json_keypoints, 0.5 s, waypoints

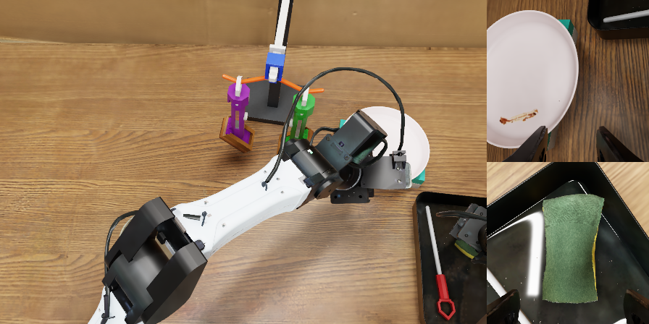R 251 -452 76, 30 -27 -91, -64 -77 1, 70. L 348 -234 129, 29 -58 -76, -94 -3 -34, 34. Camera -2 -2 867, 46 -1 -89, 1 -100 1
{"right": {"points": [215.1, -419.3, 186.0, 280.3, -417.2, 75.6, 222.3, -486.4, 76.9]}, "left": {"points": [312.8, -164.3, 220.1, 322.9, -234.9, 120.0, 373.3, -233.6, 138.4]}}

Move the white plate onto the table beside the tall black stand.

{"right": {"points": [215.7, -420.1, 187.9, 281.8, -418.0, 78.0, 223.7, -487.2, 78.9]}, "left": {"points": [320.0, -191.3, 194.2, 327.8, -262.2, 94.1, 377.5, -263.2, 112.8]}}
